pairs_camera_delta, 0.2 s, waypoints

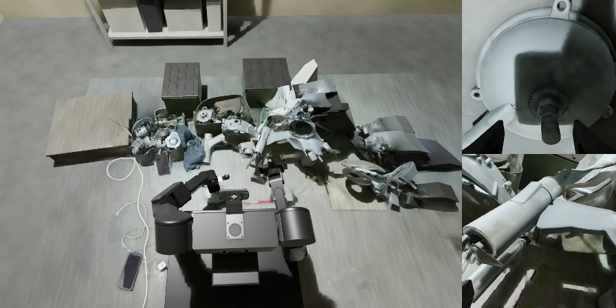R 219 27 1363, -3 -65 76, 95 -26 -19, 99. L -110 206 1521, -1 47 89, 38 82 -43, 49. Camera 1514, 1 -47 -88

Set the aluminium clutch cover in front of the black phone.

R: position x=-2 y=+1 z=+1 grip=-1 | L: position x=+5 y=+12 z=+5 rotation rx=-0.5 ry=+0.0 rz=+0.1 grip=+1
